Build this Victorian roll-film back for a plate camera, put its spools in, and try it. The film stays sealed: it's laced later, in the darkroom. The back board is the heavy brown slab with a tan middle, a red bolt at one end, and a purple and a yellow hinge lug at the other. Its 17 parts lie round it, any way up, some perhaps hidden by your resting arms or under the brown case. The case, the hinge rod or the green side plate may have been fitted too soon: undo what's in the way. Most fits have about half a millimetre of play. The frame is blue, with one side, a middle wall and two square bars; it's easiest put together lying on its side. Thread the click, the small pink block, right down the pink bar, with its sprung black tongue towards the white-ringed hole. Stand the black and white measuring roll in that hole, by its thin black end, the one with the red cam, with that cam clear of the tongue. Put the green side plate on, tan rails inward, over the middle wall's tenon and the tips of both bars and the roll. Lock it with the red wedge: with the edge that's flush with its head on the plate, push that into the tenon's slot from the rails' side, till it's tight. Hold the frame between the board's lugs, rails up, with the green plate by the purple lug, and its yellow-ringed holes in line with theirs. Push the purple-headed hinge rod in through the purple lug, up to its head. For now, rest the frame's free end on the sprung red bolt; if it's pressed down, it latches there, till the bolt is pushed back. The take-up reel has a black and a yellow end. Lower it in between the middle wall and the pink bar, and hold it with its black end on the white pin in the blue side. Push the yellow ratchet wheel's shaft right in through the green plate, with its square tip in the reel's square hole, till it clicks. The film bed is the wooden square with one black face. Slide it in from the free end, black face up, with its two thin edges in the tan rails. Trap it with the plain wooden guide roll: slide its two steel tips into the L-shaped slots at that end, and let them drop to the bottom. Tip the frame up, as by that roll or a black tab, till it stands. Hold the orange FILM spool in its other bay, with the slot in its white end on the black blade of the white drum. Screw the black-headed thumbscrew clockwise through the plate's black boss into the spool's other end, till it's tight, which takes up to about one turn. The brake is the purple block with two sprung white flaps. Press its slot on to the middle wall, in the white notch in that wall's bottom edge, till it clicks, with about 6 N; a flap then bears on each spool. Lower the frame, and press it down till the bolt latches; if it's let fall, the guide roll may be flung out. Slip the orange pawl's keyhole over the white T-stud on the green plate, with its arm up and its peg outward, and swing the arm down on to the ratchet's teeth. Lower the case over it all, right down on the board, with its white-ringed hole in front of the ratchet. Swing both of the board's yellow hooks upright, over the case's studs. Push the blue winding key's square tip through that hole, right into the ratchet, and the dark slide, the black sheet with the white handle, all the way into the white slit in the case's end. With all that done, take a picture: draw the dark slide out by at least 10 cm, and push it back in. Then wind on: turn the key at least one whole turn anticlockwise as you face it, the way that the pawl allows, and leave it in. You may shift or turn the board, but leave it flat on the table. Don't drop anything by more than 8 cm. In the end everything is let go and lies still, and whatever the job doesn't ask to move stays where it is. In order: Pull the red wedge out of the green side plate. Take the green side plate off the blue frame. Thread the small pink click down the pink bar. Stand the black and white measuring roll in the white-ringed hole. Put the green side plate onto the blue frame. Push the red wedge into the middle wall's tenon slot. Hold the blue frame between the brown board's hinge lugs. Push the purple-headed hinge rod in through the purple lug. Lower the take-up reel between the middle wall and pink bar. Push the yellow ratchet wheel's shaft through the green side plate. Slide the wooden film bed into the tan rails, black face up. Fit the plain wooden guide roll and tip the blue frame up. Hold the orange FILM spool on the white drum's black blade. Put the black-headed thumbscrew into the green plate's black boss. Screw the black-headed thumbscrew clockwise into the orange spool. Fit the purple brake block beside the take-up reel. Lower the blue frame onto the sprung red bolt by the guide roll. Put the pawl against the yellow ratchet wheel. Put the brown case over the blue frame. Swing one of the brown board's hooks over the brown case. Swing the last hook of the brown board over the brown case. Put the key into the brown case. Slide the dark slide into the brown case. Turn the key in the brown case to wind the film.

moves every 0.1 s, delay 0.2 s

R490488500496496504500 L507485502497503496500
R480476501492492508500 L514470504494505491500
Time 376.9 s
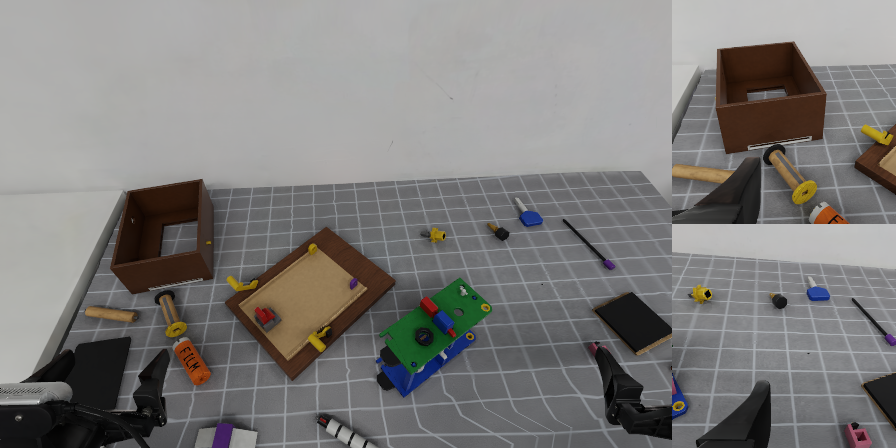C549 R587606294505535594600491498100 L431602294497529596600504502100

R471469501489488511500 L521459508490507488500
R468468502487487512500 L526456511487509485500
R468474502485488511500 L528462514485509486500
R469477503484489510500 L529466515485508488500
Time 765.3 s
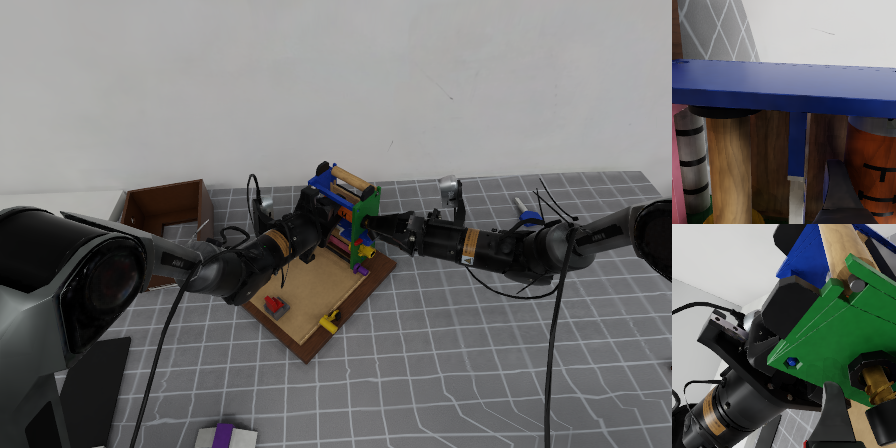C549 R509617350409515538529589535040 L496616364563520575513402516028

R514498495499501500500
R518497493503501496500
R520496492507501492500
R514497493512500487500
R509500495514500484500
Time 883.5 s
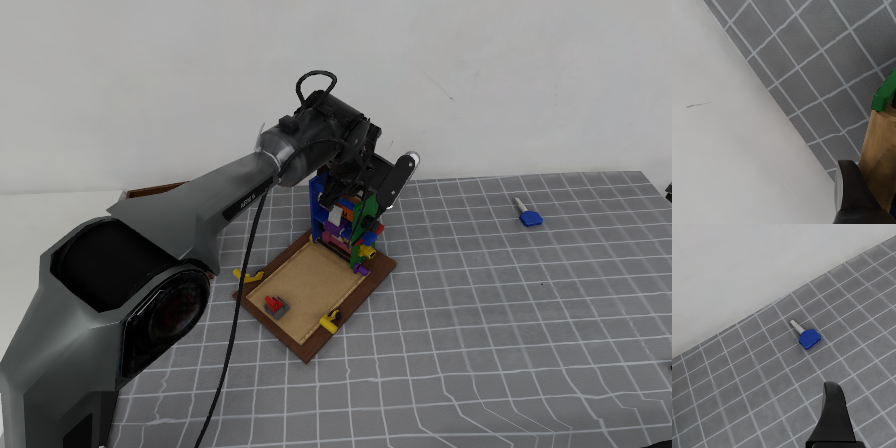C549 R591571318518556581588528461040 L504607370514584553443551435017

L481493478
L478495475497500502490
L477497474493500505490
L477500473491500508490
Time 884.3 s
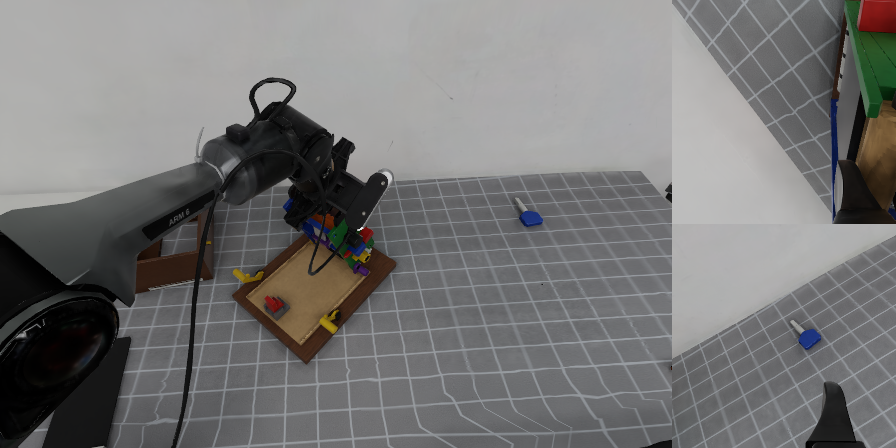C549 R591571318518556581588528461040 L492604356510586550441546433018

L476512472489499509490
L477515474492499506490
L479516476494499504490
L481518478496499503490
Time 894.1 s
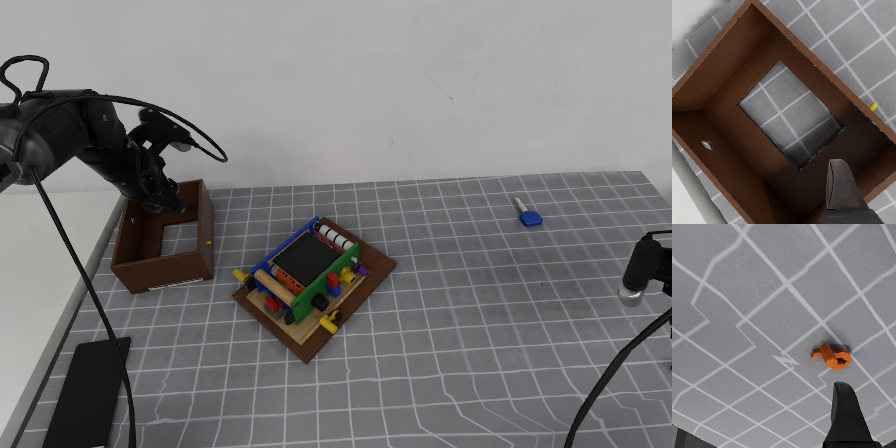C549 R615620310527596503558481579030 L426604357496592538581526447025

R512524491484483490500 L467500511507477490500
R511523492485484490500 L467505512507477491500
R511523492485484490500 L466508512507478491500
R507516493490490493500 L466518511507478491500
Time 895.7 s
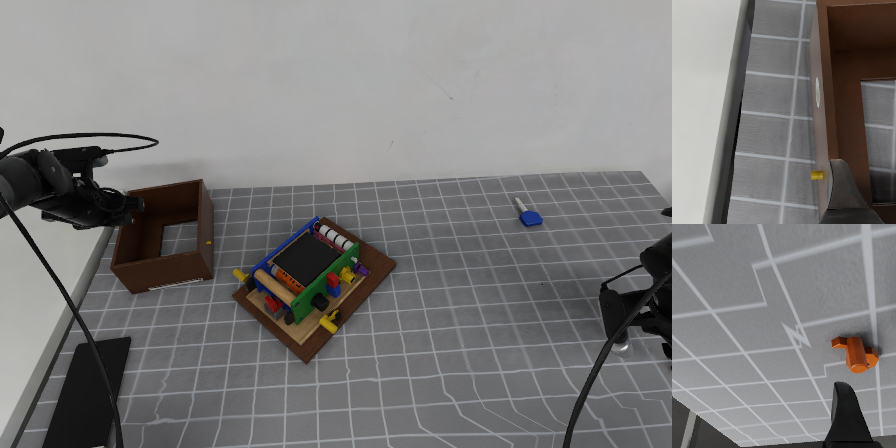C549 R620634308548587488526499597030 L396619362489587548599504516025

L490510499502495499500
L491509500502496499500
L493507500502497499500
L494505500
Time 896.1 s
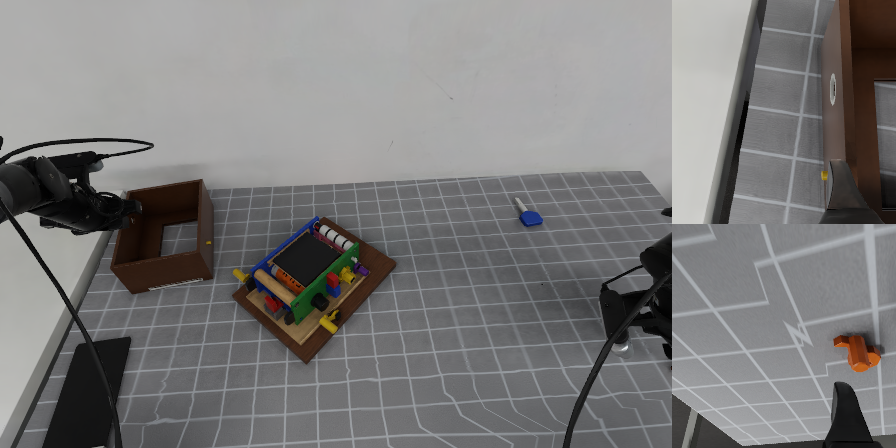C549 R621633307548587488526499597030 L394621362488586549598502520025

L495504500
L496504500
L496504500
L496504500
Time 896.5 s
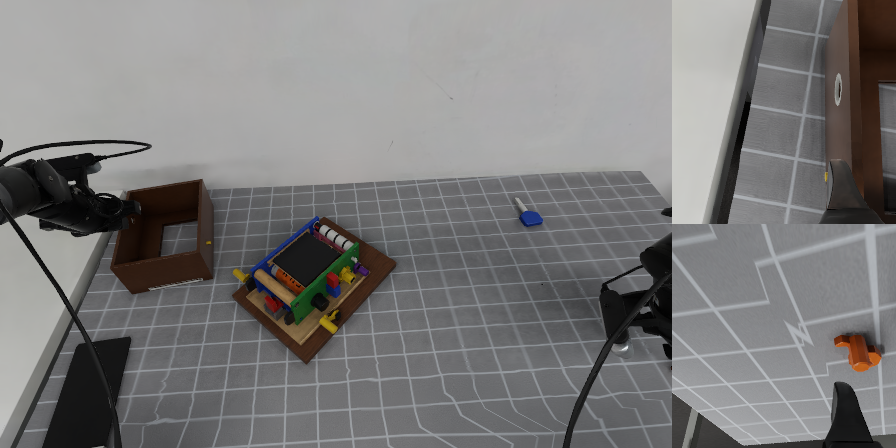C549 R621633307548587488526499597030 L393622362488586549597501522025

L498502500
hold
hold
hold
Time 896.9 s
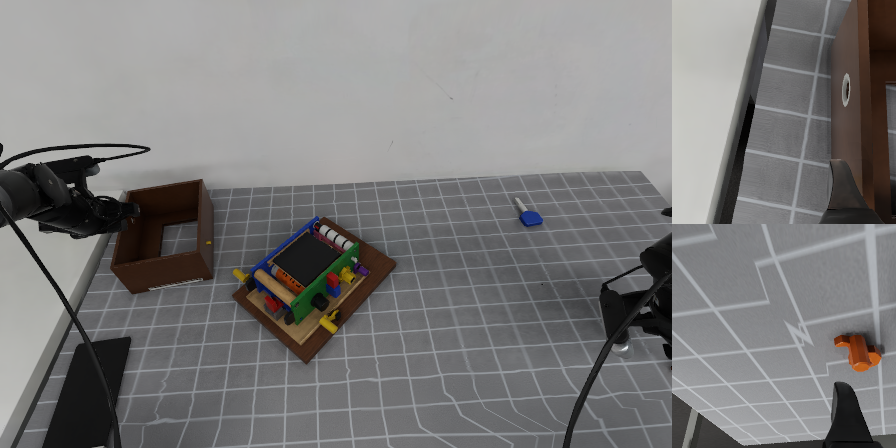C549 R621633307548587488526499597030 L392623362487586550597501523025

R501503500
R503506500500500499500
R503507500
R504508501
R504508502501498499500
R504508503
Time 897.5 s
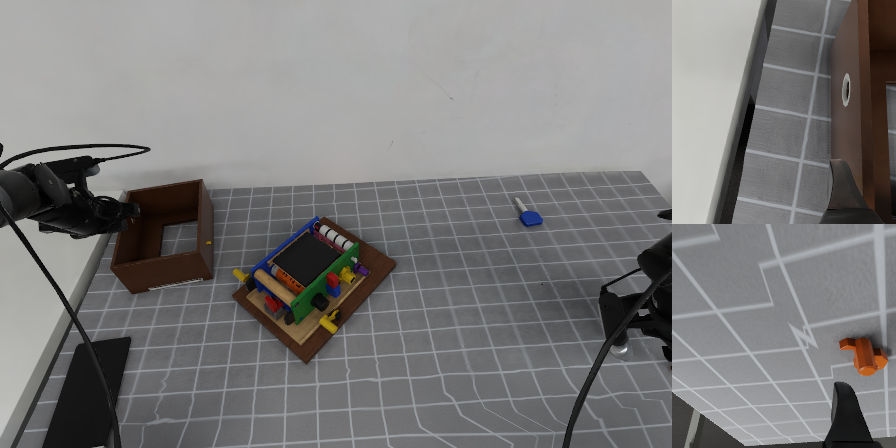C549 R621635307548586486527500596030 L392623362487586550597501523025

R505509502
R506509502
R505508501
R505508501
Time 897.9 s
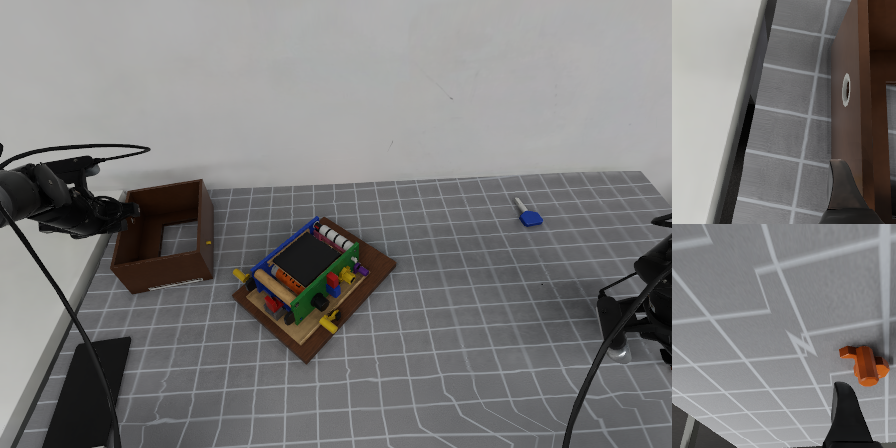C549 R622637307549586487525500597030 L392623362487586550597501523025

R505509501
R506509501
R506509500
R506509500
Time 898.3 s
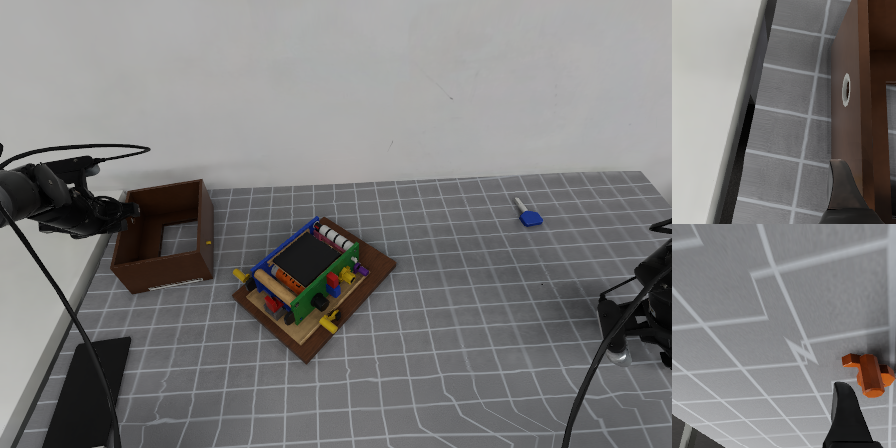C549 R623639307549586487525500597030 L392623362487586550597501523025

R505508500
R504507501
R504507501
R503505501
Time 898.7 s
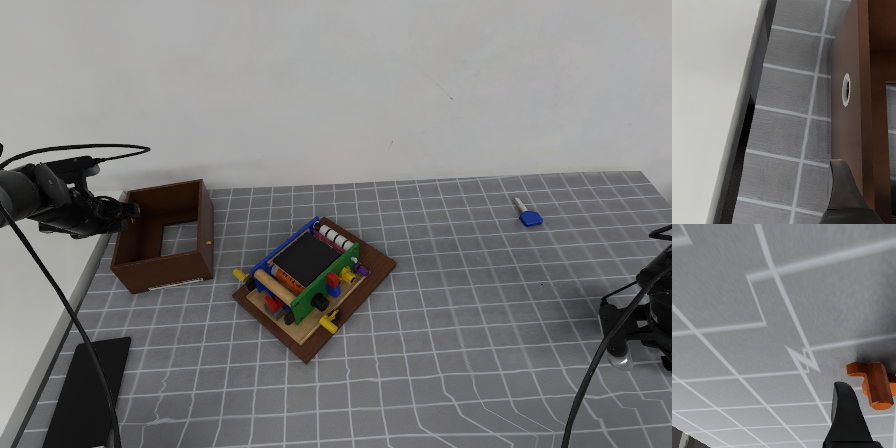C549 R624641306549586487525500597030 L392623362487586550597501523025

R502504501
R501502501
R501502501
R501502501
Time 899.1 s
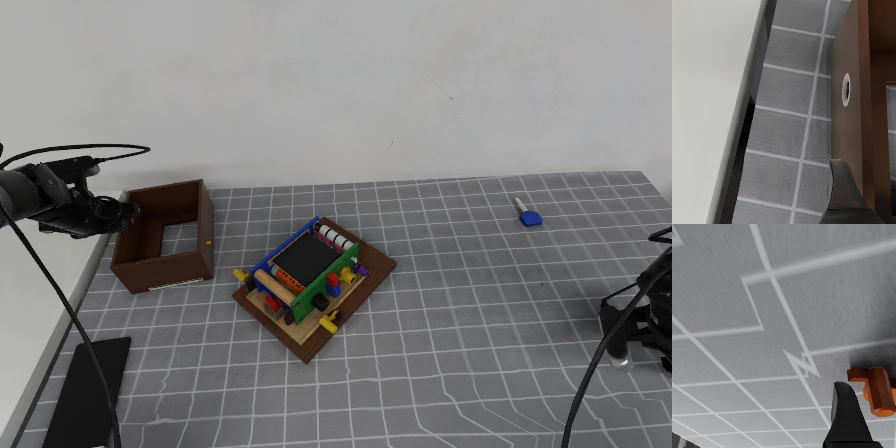C549 R625642306549586487525500597030 L392623362487586550597501523025

R501502501
R501502501
hold
hold
R500500500500500499470
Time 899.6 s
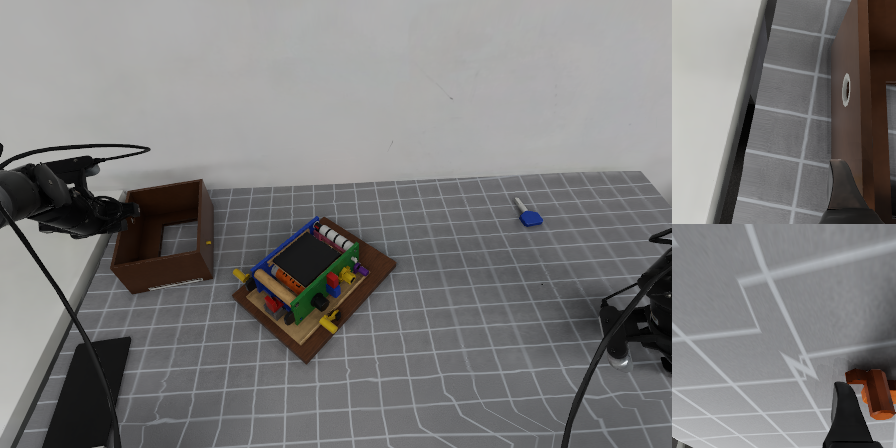C549 R625643307549586488525499597030 L392623362487586550597501523025

R500500499500500499470
R500500500500500500485
R499500500500499500492
R499500500500499500492
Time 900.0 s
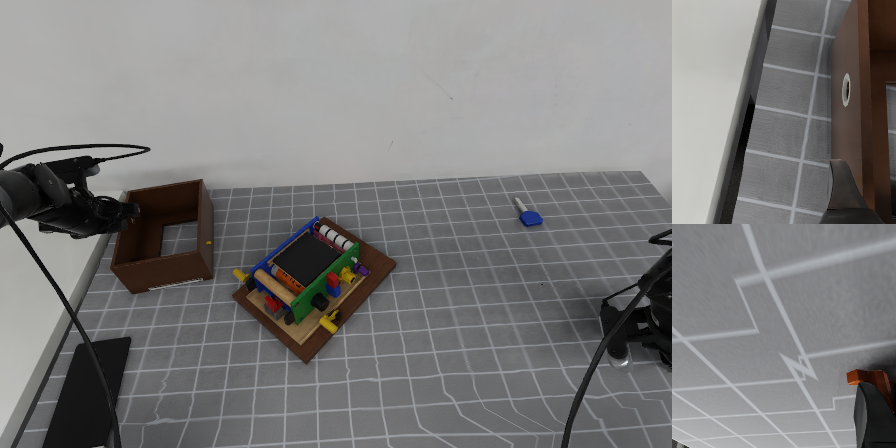C549 R625643307550586488525499597009 L392623362487586550597501523025

R499500500500500500492
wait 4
R499490502501500500492
R497479505503500501492
R490481518510502503492
R483487529515504505492
R486492528514504504492
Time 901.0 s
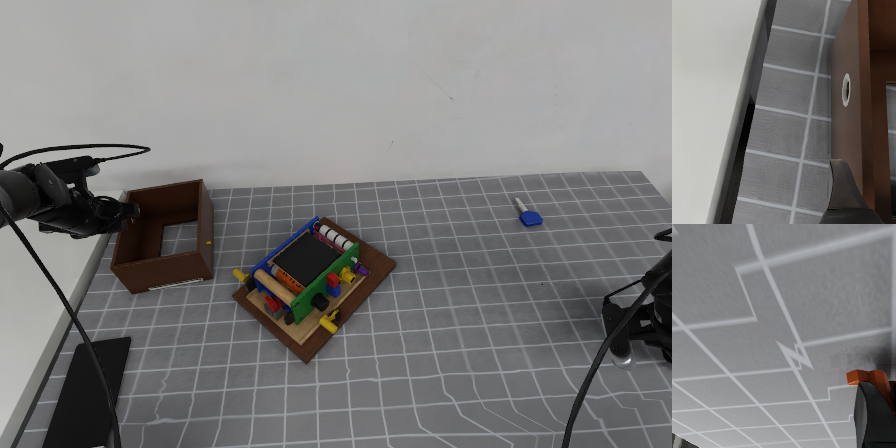C549 R625640307549587490524497597009 L392623362487586550597501523025

R483493534517504506492
R480493539519504507492
R483493534517504506492
R482494536518505507492
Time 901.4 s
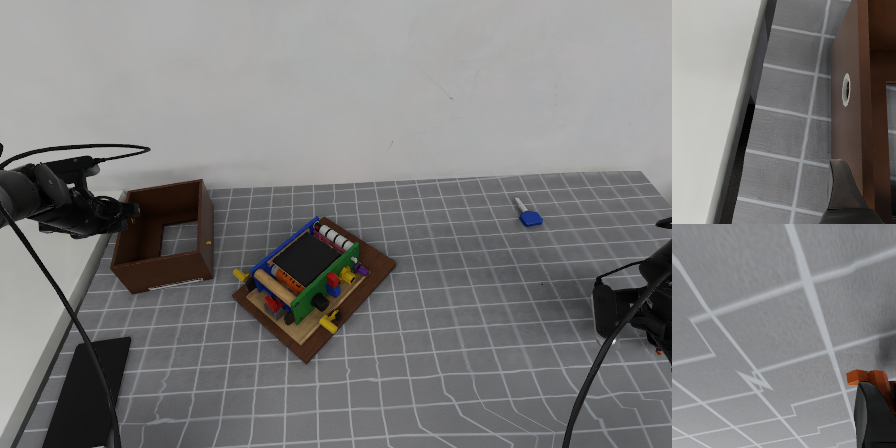C549 R620638314544590501528486595009 L392623362487586550597501523025

R479495540520505508492
R483494534517504507492
R479495537518504509492
R477496539519504510492
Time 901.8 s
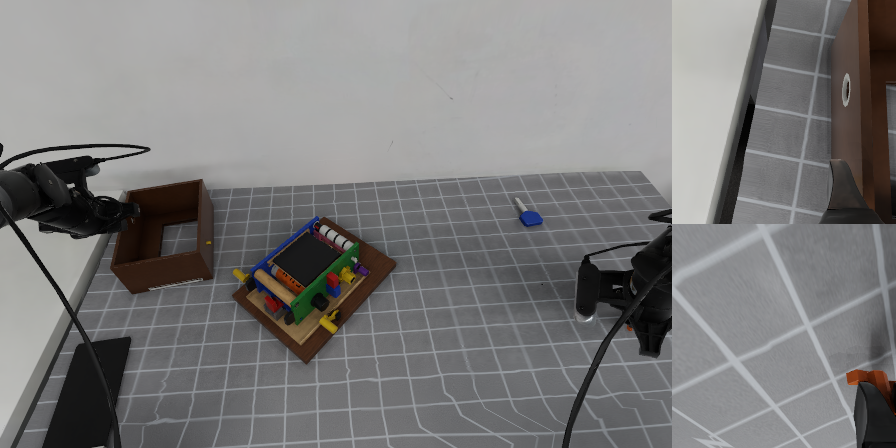C549 R614638323538591514534472590009 L392623362487586550597501523025

R480496533516504508492
R477497534515504509492
R474497535516504511492
R478496530514503510492
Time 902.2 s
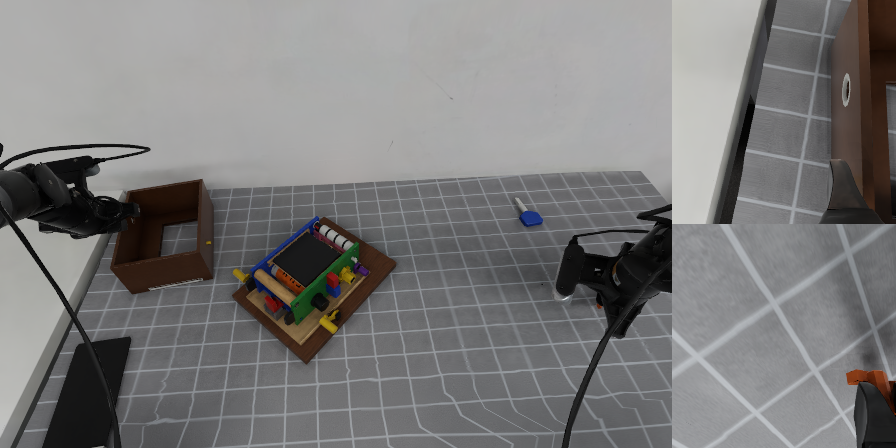C549 R607638332530591528541461583009 L392623362487586550597501523025

R474495530514503512492
R469495532514503514492
R474495527512502512492
R470493527512502514492
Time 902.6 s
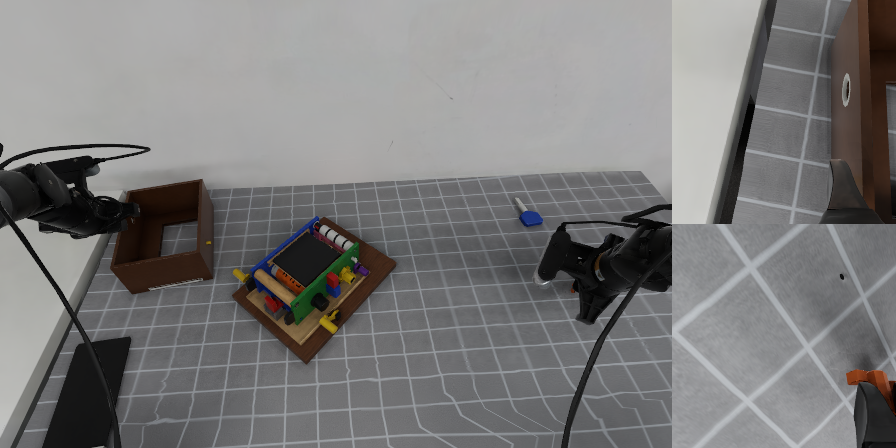C549 R600639339521590539549456575009 L392623362487586550597501523025

R466493528512502516492
R471493524510502514492
R467492523510502515492
R463491523510503518492
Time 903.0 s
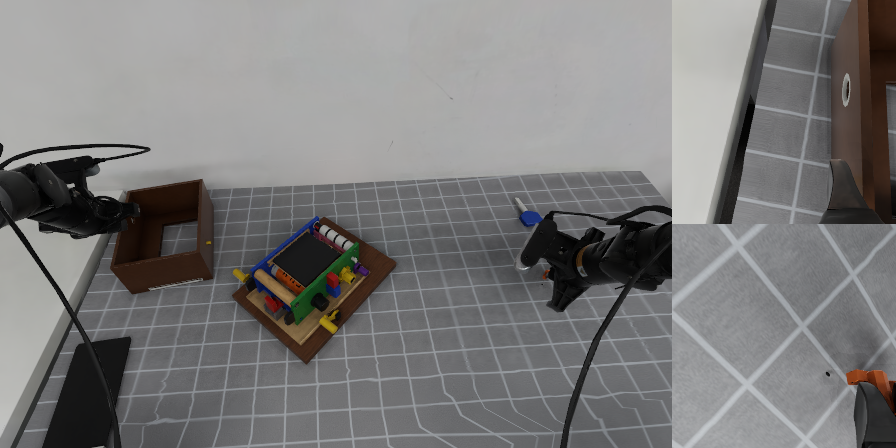C549 R590639346509587548558456569009 L392623362487586550597501523025

R470491520508503515492
R466490519508503517492
R462489518507503520492
R469490516506502517492
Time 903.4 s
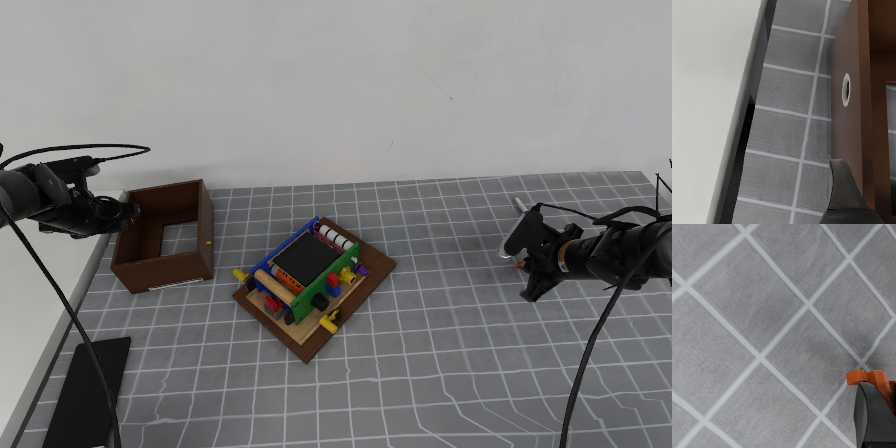C549 R580639350496584554565461566009 L392623362487586550597501523025

R465489515505501518492
R460488513505500519492
R468489512504501516492
R465487510503500518492
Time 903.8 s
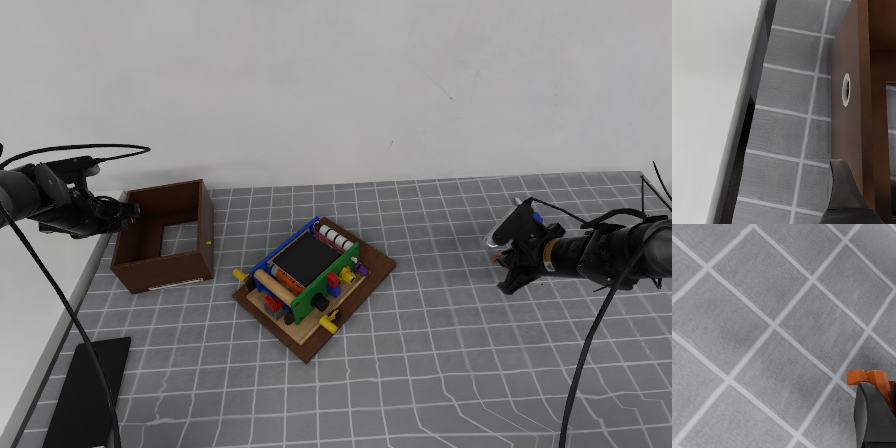C549 R570638352482580557574472562009 L392623362487586550597501523025

R461487509502500520492
R468488508502500516492
R465487505500499517492
R461485503499499520492
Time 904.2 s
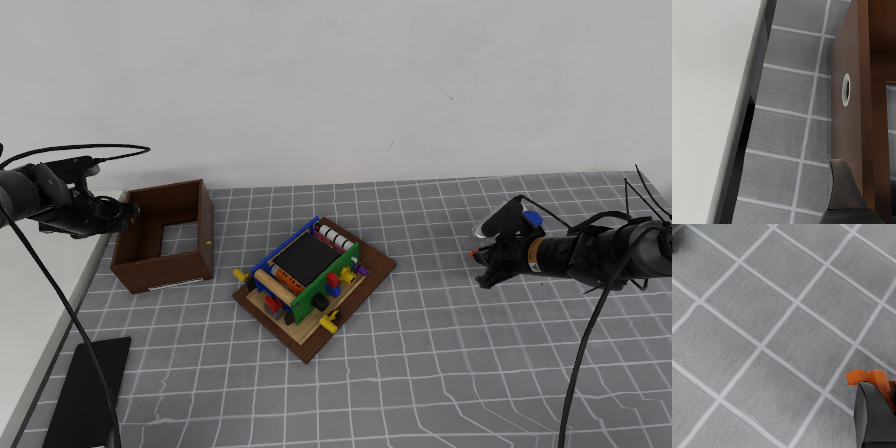C549 R559637353468575558578486561009 L392623362487586550597501523025

R469487504500499516492
R466486502499498517492
R462485499497498520492
R457483496495497523492
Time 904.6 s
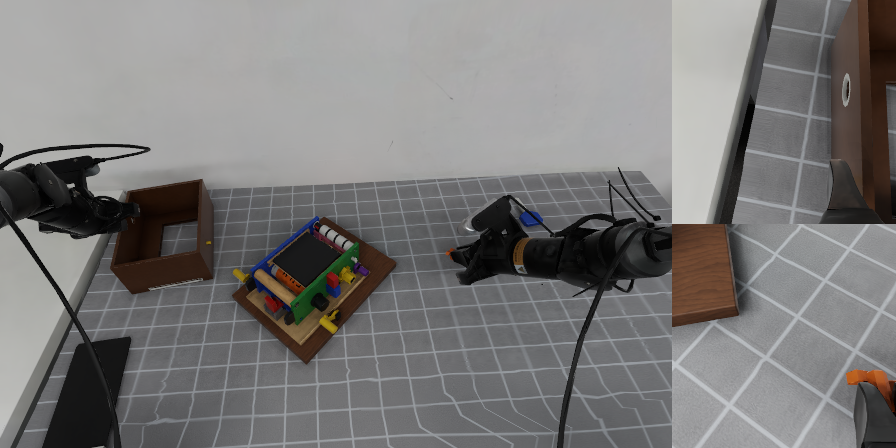C549 R549636353455570556579502561009 L392623362487586550597501523025

R455482493494496524492
R456482491492496524492
R457483490491496523492
R459485489491496523492
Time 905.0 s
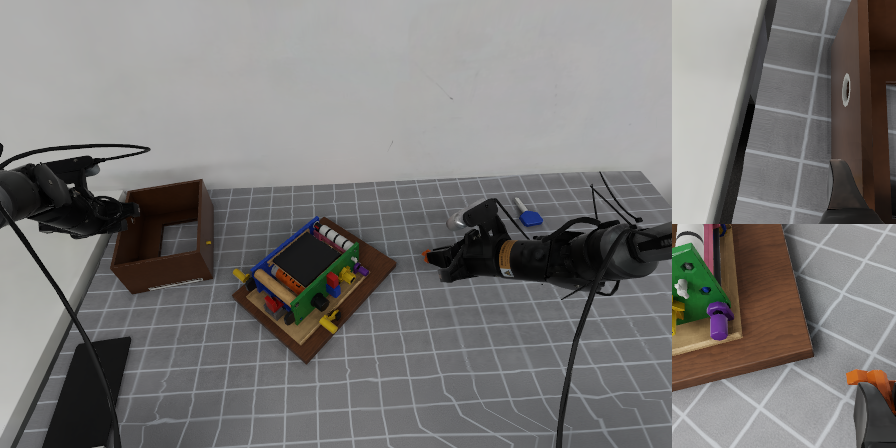C549 R536634350439562550575525561009 L392623362487586550597501523025

R460486488491496523492
R463487488491495522492
R467487491491496520492
R475487495493498516492
